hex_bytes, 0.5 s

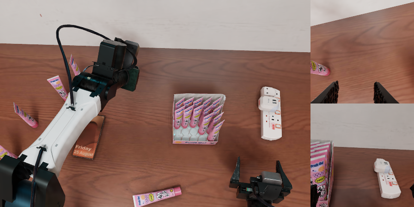R 270 682 157, 16 6 99, 98 -15 -15, 96. L -87 670 445, 21 72 66, 95 2 -32, 34. Camera 878, 0 90 44, 100 0 0

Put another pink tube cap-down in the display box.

8008008008008008000008BC4CE917977806656A3A
